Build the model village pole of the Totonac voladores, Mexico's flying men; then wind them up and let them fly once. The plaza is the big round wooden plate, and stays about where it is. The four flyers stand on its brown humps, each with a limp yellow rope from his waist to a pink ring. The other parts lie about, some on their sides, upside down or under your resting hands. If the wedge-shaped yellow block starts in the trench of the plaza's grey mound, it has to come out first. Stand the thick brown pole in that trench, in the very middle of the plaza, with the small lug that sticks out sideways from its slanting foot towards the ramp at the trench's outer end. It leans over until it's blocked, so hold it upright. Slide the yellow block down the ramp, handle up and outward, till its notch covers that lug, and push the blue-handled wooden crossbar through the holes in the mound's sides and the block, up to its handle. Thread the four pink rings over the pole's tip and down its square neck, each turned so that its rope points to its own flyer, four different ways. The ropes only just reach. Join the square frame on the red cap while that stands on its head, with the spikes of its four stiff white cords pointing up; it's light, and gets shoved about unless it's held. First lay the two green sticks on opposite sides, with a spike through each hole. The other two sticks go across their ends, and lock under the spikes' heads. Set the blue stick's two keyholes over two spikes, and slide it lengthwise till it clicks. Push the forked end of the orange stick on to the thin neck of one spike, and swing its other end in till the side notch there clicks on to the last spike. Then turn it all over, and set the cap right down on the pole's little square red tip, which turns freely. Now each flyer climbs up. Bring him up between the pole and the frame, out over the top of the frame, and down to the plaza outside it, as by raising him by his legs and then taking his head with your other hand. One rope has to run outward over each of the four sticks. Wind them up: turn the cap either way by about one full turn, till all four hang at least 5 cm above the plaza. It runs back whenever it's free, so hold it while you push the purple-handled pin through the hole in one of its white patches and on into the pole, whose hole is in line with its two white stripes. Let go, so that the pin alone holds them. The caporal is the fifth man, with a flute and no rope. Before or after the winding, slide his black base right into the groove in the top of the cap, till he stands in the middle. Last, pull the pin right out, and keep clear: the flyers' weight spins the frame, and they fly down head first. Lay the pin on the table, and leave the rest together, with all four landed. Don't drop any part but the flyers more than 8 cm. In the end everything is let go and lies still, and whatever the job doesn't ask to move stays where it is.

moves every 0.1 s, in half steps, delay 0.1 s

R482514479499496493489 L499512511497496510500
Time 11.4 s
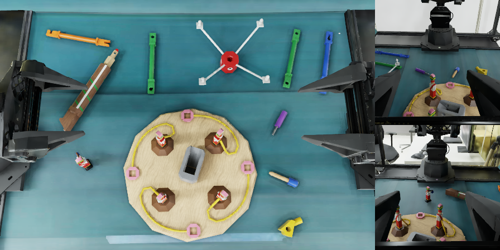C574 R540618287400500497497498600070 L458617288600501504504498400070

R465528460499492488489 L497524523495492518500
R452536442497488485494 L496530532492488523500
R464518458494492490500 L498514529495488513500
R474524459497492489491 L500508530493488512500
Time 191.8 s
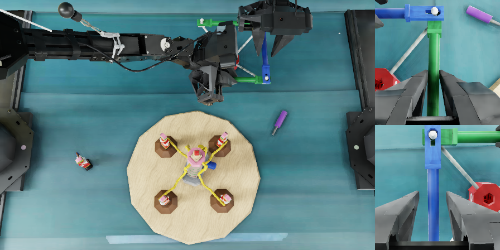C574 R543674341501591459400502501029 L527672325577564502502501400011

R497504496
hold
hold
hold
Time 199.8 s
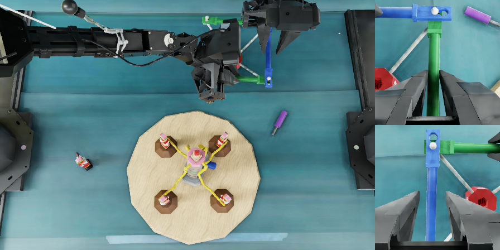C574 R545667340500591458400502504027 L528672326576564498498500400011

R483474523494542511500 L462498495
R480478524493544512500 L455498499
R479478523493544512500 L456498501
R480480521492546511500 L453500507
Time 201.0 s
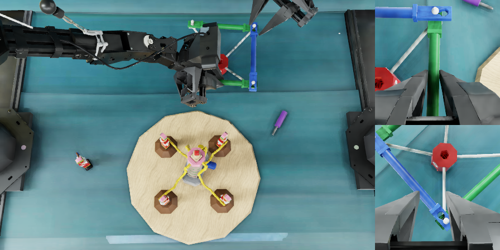C574 R535662351452580464432493573027 L519672324577564498497499400011

R482498517491546513500 L498502504
R483500518491546513500
R484504516491546513500
R483504518489546512500
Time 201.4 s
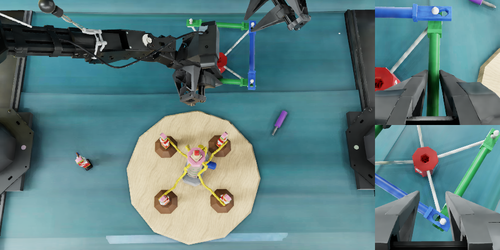C574 R532664354438574474455493589027 L518672324577564498498500400011

R483506518489548512500
R485506519489548512500
R483508518489546512500
R480508516492544511500
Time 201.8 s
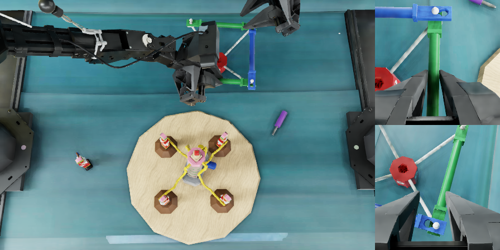C574 R529666359428569489482497598027 L518672324577564498498500400011

R483504507493528508500
R483502498495518504500
R484504496495512504500
R484508496496508503500
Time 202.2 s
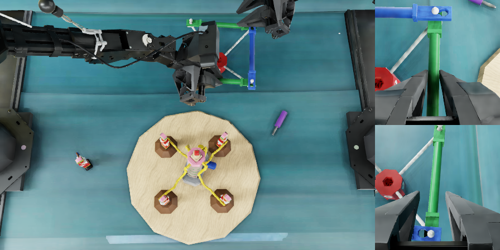C574 R527667361424565499499499600027 L518672324577564498498500400011

R482512495496506503500
R485516494497506501500
R485516494497506501500
R488516493
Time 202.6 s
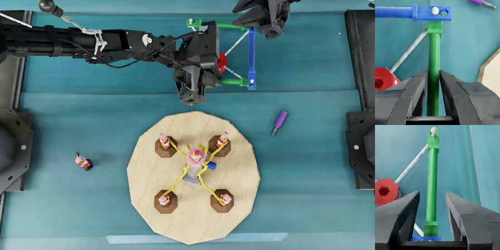C574 R524668362423564503504500600027 L518672324577564498498500400011

R492512493
R495508493
R496506491
R496506491
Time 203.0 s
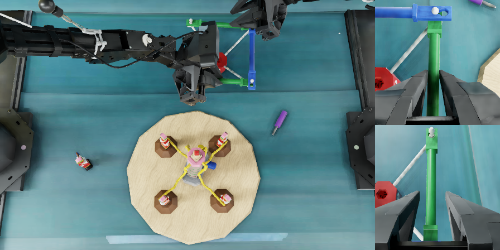C574 R523669362423564503505501600027 L518672324577564498498500400011

R496506491
R497508489
R498504492
R500504496
hold
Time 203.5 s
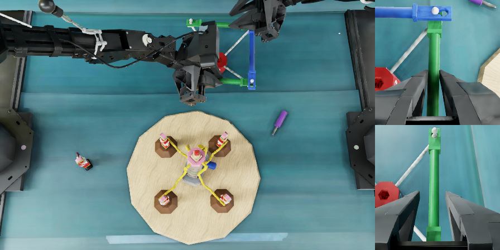C574 R523670361423564503505501600027 L518672324577564498498500400011

hold
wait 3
L500498500502500501517
L500500500500500500517
L500498500500500500513
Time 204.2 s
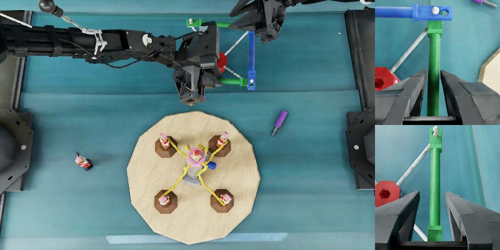C574 R523670361423564503505501600027 L518672324576565498498500400020

hold
hold
hold
hold
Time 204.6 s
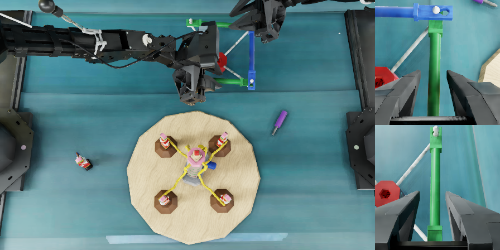C574 R523670361423564503505501600027 L518672325576565499498500400027

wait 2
R487510502 L481476501
R475522505500502500500 L462454500
R471524507 L455448503
R470514504 L441464516502502505500
R475508505 L430478524502504513500
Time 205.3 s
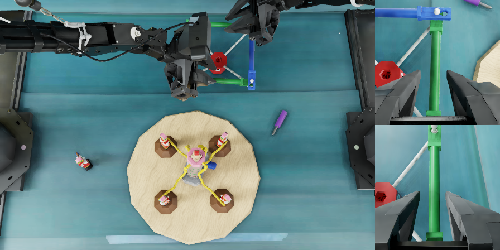C574 R521675361424565503506502600027 L513665325576564498498500400027

R477506505 L420484530503504515500
R480504503 L418488533504504518500
R483500502 L418494530503504520500
R485498503 L418494530503504520500
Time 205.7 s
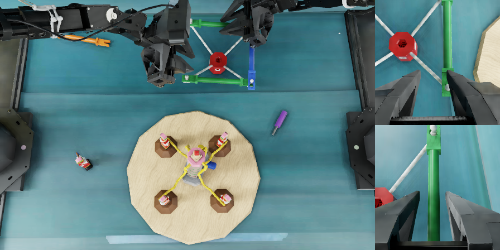C574 R518677361424565503506503600027 L500661330570571498496501400027

R487496502 L443500521502504513500
R489494503 L445500522502504513500
R491494504 L436500522500504516500
R489496503 L423498529499504518500
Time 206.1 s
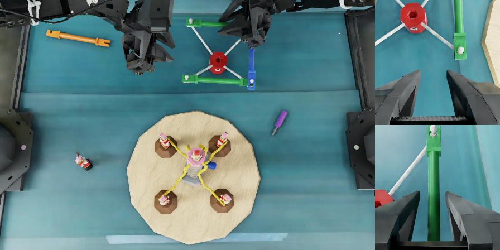C574 R517677362424565503506503600027 L490660335564577497493503400027

R490494501 L445500522501500512500
R490494501 L443504521500502513500
R492492502 L436508522500504516500
R493492501 L423508529501504519500
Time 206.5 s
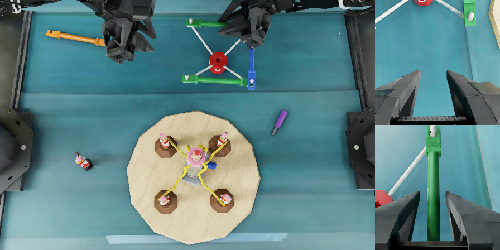C574 R517678362424565503506503600027 L479658340558582497491503400027

R495494502 L445508522501500512500
R495494502 L444518520500502513505
R497496501 L438526521500504516505
L426534528499504518500
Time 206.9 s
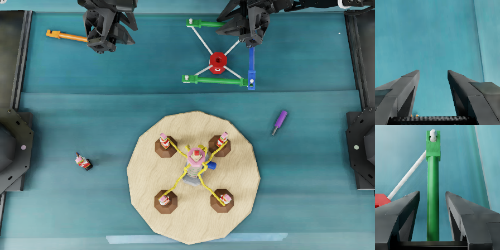C574 R516677362423564503506502600027 L469659345551586498490503401030

L448524520500502513500
L448530517500504513500
L440536518499506515500
L428542524499504518500
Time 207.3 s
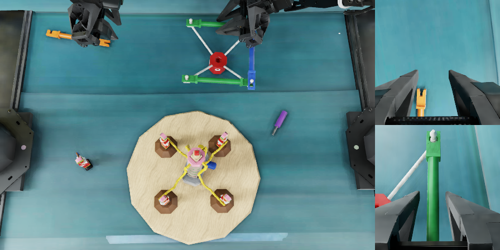C574 R516677362424564503505502600027 L459662349543590498487504401032

L447534519498502512500
L448540515497502514500
L440546518498504517500
L429552523496504520500
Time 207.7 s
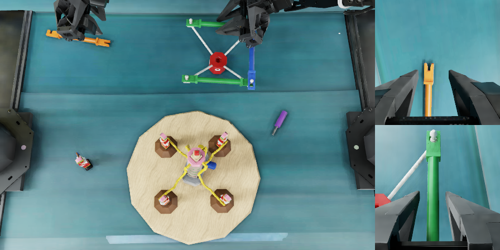C574 R516677362424564503505501600027 L449665354537593500486505401032

L447542514494502515500
L450540512495504513500
L454542509497504514500
L451544510495504513500
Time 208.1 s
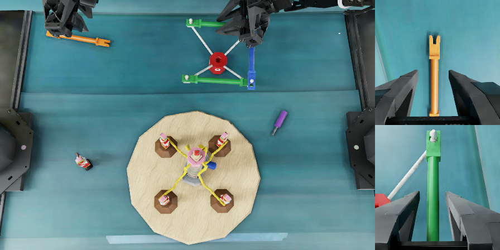C574 R516677362424564503505501600027 L440670358529596500484505401032

L457540508496502512500
L468534505495502509500
R502500501500500500478 L479536500496502507500
R500500500500500500478 L486538497494502506500
